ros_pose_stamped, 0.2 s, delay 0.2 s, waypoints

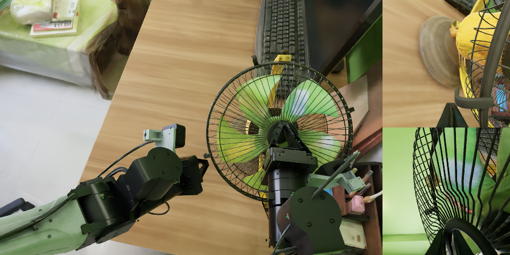R 321 -168 256, 100 5 -7, -7 -5 -100, 9. L 272 -36 138, 65 -53 -55, 0 -73 69, 0. Camera 77 -49 674, 46 9 -88, 19 -98 0
right_pose: {position: {x: 0.3208, y: -0.1677, z: 0.2556}, orientation: {x: -0.543, y: 0.491, z: -0.480, w: 0.483}}
right_gripper: {position: 0.0089}
left_pose: {position: {x: 0.2724, y: -0.0356, z: 0.1381}, orientation: {x: 0.872, y: 0.127, z: 0.320, w: 0.348}}
left_gripper: {position: 0.0000}

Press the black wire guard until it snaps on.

right_pose: {position: {x: 0.3163, y: -0.1705, z: 0.2511}, orientation: {x: -0.556, y: 0.499, z: -0.476, w: 0.463}}
right_gripper: {position: 0.0227}
left_pose: {position: {x: 0.2812, y: -0.0385, z: 0.1505}, orientation: {x: 0.863, y: 0.130, z: 0.328, w: 0.361}}
